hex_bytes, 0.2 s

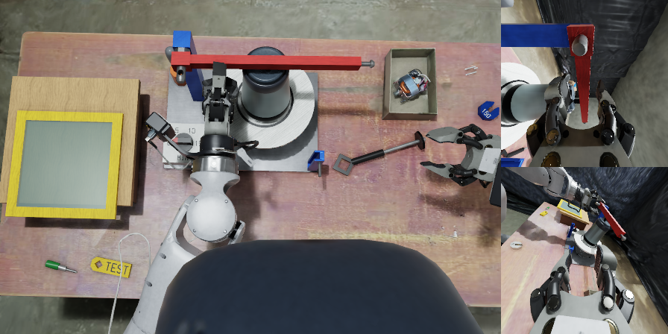R 301 780 165, -99 6 14, 9 -44 89, 44. L -52 768 295, 3 2 100, -1 -100 2, 45. Camera 1067, 0 98 17, 100 0 0

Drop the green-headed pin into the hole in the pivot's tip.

800800800800800800A018707CB7148757FF81FAB0
